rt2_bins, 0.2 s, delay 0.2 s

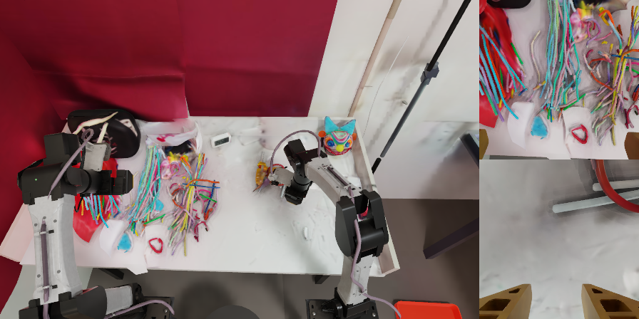R 367 -192 69, 8 2 -100, 90 -43 6, 34. L 276 355 309, 49 -1 -87, 1 -100 2, 94. Camera -107 -26 981, 56 3 -83, 2 -100 -2

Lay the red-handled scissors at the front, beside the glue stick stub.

0 139 133 127 125 124 156 161 128 128 128 128 128 128 0
